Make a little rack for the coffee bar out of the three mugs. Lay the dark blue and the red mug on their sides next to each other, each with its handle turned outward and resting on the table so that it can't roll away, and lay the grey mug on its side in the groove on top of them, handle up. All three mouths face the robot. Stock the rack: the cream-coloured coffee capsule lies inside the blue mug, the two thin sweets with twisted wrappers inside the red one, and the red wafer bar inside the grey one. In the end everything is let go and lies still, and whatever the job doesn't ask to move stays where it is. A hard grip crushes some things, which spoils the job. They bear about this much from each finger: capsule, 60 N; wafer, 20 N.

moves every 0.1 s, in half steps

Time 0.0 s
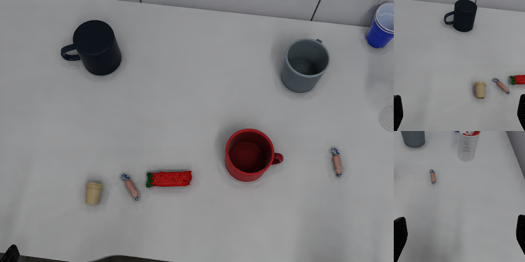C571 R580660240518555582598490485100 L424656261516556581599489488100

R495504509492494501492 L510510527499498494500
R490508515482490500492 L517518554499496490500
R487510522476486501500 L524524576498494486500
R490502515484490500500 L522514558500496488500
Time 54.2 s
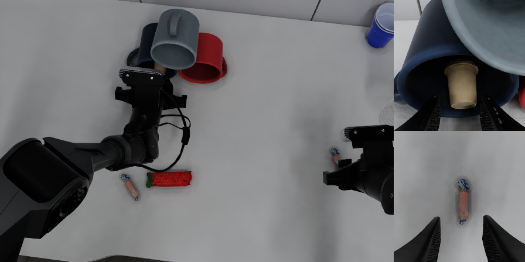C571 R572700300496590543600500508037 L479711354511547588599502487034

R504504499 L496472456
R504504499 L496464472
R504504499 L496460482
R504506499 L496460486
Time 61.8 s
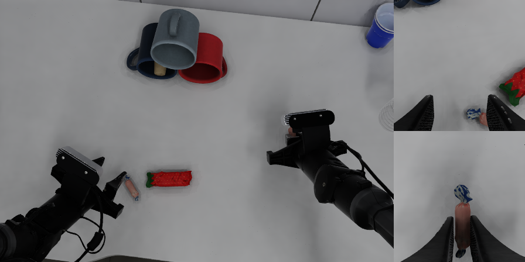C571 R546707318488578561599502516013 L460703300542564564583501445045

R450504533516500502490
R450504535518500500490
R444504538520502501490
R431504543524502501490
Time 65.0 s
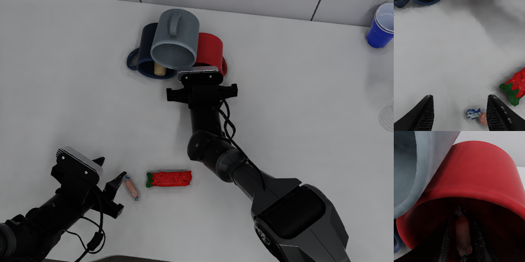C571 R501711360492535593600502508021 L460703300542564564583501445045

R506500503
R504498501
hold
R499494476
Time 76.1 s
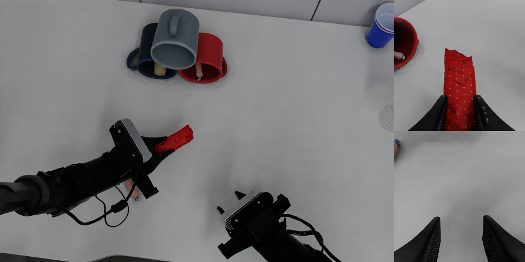C571 R515701283452565559578501562037 L487697311571548551551513415020

L493484555511450505500
L493482553509450505500
L495480555506450503500
L497476557506450499500
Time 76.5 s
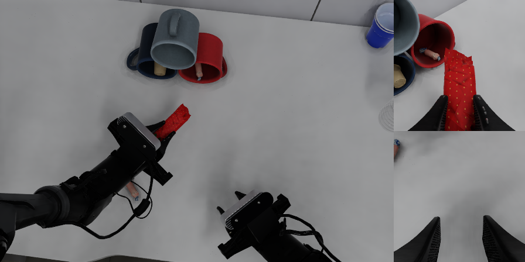C571 R515701283452565559578501562037 L486694318554546570571519433020

L497476555501450496500
L499480551497450494500
L498488547491452493500
L500492542489452489500
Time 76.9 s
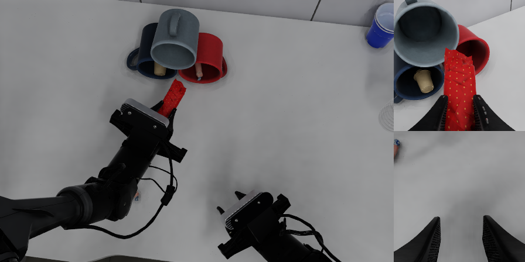C571 R515701283452565559578501562037 L486689327535543583588516455020

L499494538486454486500
L501496536484458484500
L502498534482462482500
L507498535481464480500
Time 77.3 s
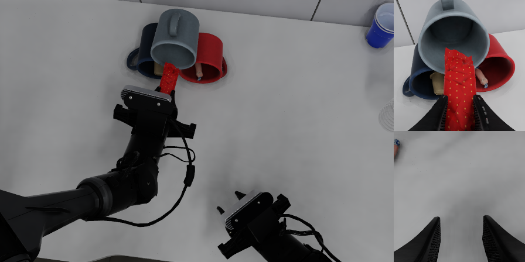C571 R515701283452565559578501562037 L486686334517546587597505478020

L511506537486476486500
L513512539489490493500
L514518549494498497500
L514518559
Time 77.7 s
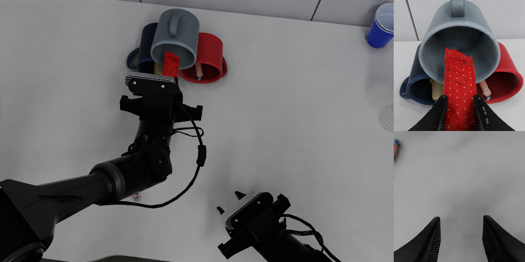C571 R515701283452565559578501562037 L487687340512548587599500486020

L515516567
L517514566
L517514568
L517514566
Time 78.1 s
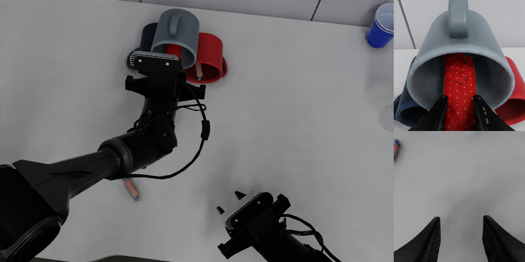C571 R515701283452565559578501562037 L489689351512548587599500486020

L515516554
L511518541
L509514523
L508510511
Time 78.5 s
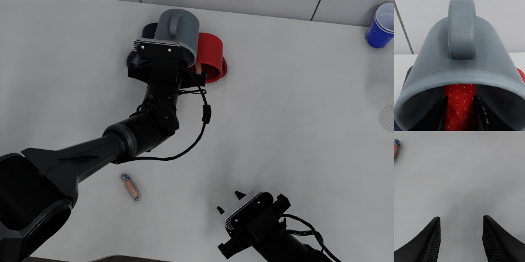C571 R515701283452565559578501562037 L489691357512549587599501486020

L509506505
L509504505
L507504505498502498514
L506504503498502498512
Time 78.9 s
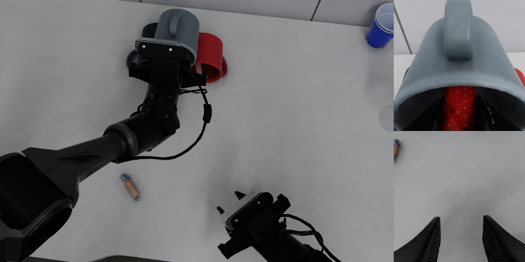C571 R515701283452565559578501562037 L490691357512549586599501486029

L506504501498502498506
L504502501
hold
hold
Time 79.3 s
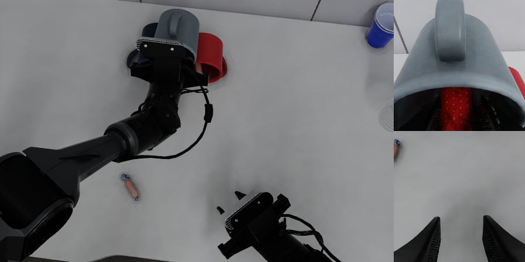C571 R515701283452565559578501562037 L491692357513549586599500485032

L495496476
L491490451
L487482433
L491472431
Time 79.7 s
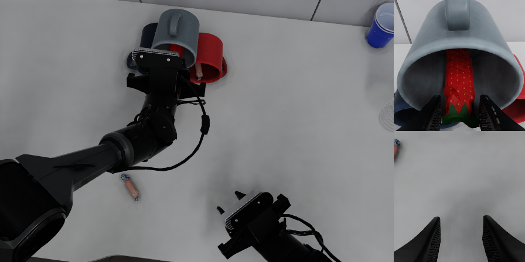C571 R515701283452565559578501562037 L489692350513552585599500485032

L494472452
L493442463
L491410463
L490424473
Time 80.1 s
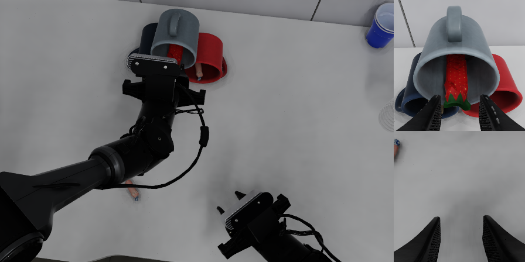C571 R515701283452565559578501562037 L489682344514550586599499485032

L494458483
L493488491
L495498493
L495498493
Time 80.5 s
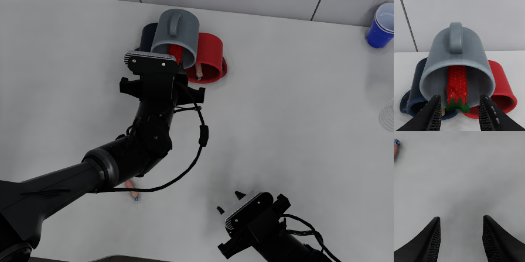C571 R515701283452565559578501562037 L488679343514550586599499485032

L495496493
L497496494
L498494498
hold
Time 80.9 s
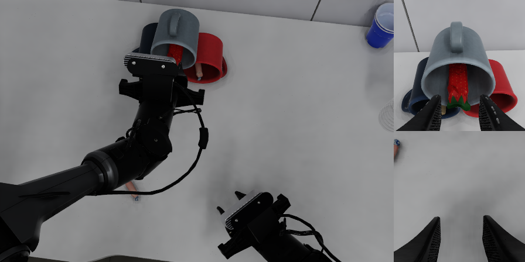C571 R515701283452565559578501562037 L488678343513549586599500485032

hold
hold
hold
R470498502490498501500 L474486503497506494512
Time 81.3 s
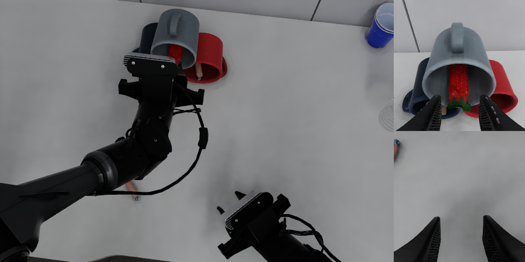C571 R514701283452565559578501562037 L488678342513549586599500485035

R442498504478496505500 L450470507496514488512
R426498506473494506500 L439462508498518484505
R422498506474496501500 L435460511496520484512
R426500504475496495500 L436460506494520487512
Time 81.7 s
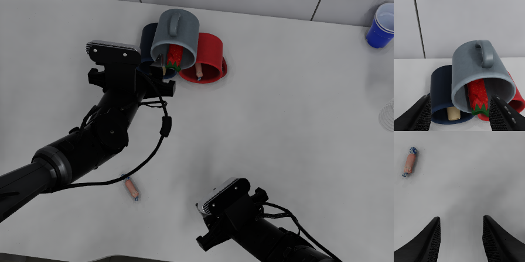C571 R503701285450571549577511563037 L476671344523548584597492478052

R430500503479498493500 L442464504492518489506
R432500505483500490500 L440464502489514493515
R432500507486502488500 L434466503488510498515
R452500504491502489500 L454478500490508501507
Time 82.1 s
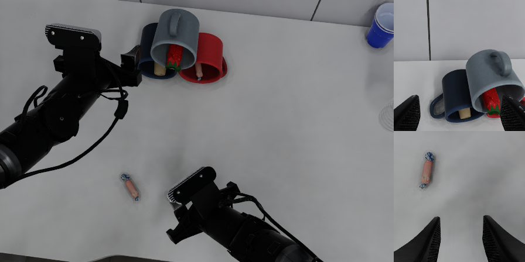C571 R492701286453578542577514562037 L465665345530551580595485473070

R456498502493504491500 L458476503493506505500
R452498502495506491500 L458470505493506507500
R450496505497508490500 L454466506493504509500
R452494506501506490500 L453466508493500511500
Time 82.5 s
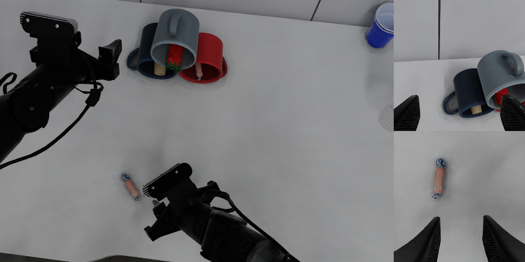C571 R484702286457581540579512560037 L458660346531554578595487471070

R461494507503506490500 L456472506491498511500
R465494507505508491500 L460476505491498511500
R469494508505508491500 L464480505493498509500
R471492510505508493500 L466482504495496509500
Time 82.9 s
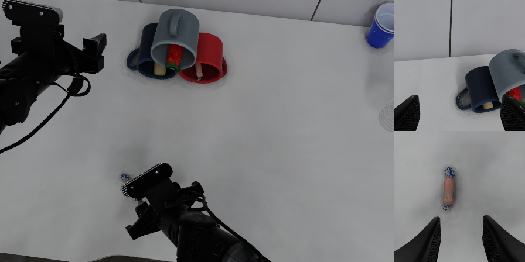C571 R478702287462582543582508557037 L453657346528559576596492472070

R473492510507508491500 L469482506495496511500
R473492508507508493500 L469480506495494511500
R473492508505508493500 L469482506495494509500
R475490507505508493500 L472484504497494506500
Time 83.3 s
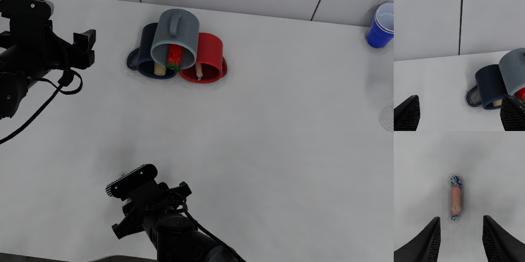C571 R473702287467582546584504554037 L449654347523562575596496474070

R479490507505506493500 L476488503497496506500
R485492506503506496500 L480488505499496504500
R493492505504504497500 L480488505499496506500
R499492506 L478486505499494506500
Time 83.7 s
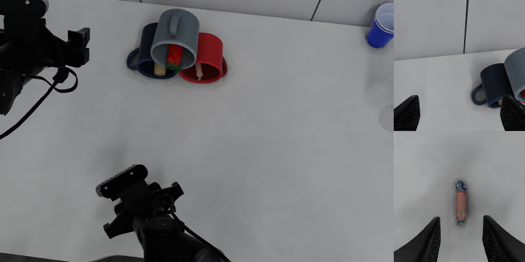C571 R471702288469582547585502553037 L447653347521563575597498475070

R501492506 L476486505497494506500
R501492504 L478486505497496504500
R501492504 L484490504
R499492504 L488494504
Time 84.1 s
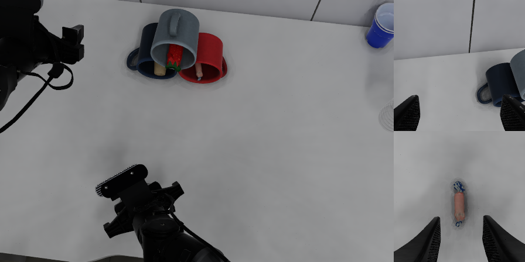C571 R471701288470582548585501552037 L445652347518564575597500476070

R498494502 L492496503
R498496502 L492496503
L494494503
L494496503
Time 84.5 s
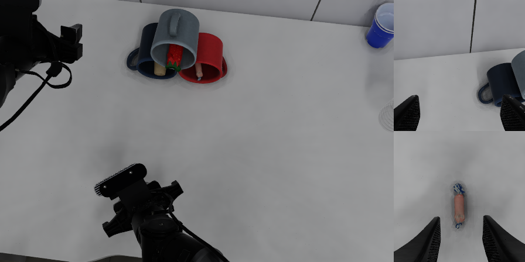C571 R471701288470582549585500552037 L444651347518564575597500477070

hold
hold
hold
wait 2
R493528509
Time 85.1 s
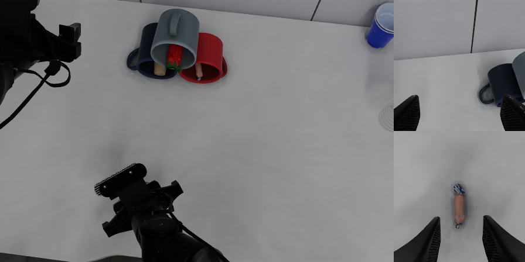C571 R470701288470582549585500552037 L443651347518564575597500477070

R486556516
R484560516500498500500
R482564518
R483562522
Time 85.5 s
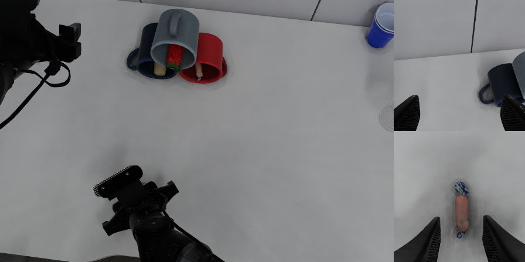C571 R468711290471582549584498553037 L443651347518564575597500477070

R486542518
R491524511
R495510507
R497504506
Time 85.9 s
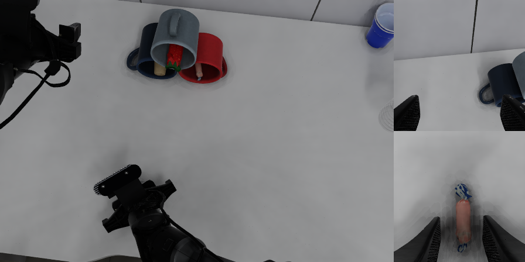C571 R467716292471582549584499553037 L443651347518564575597500477070

R499504504
R499504504
R499504504
R498504502
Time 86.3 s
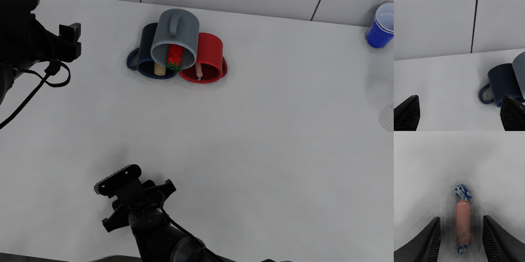C571 R467716292470582549585499553037 L443651347518564575597500477070

hold
R498502502498500502488
R500502502498500502488
R500500502500500500468
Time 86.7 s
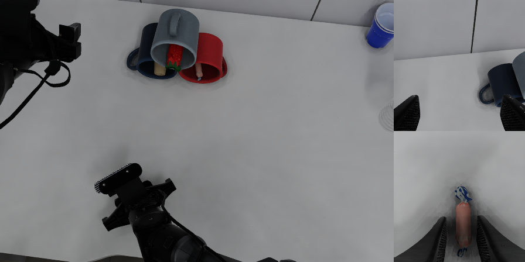C571 R467716293469582549585500553020 L443651347518564575597500477070

R500500500500500500473
R500502498500500500487
R500502498500500500487
R502454498500500500487
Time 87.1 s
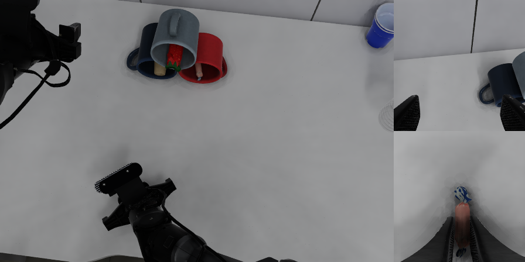C571 R467716293469582548585500553013 L443651347518564575597500477070

R504408497
R504418499
R502444500
R502478500
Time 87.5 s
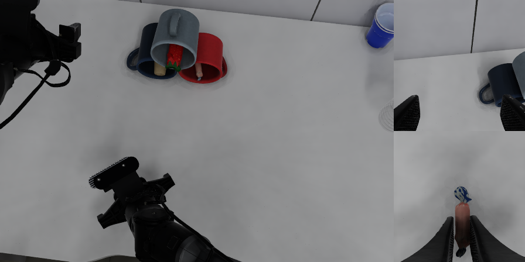C571 R467707292469582548584501554013 L443651347518564575597500477070

R504490499
R502490500
R502490500
R500490500
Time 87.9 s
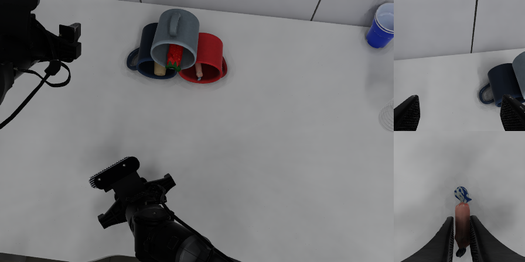C571 R467706292470582548585500553013 L443651347518564575597500477070

R500492500
R498496500
hold
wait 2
R517502524492502513490
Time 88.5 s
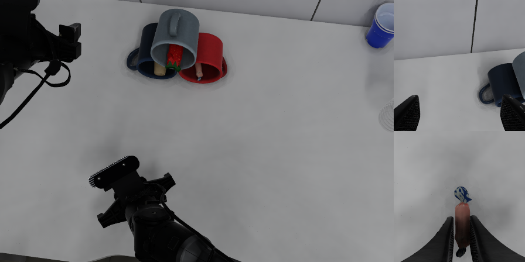C571 R467705293469582548585501553013 L443651347518564575597500477070

R534502546486506528490
R547504566487512538490
R552506572491516541490
R537504552496510531490
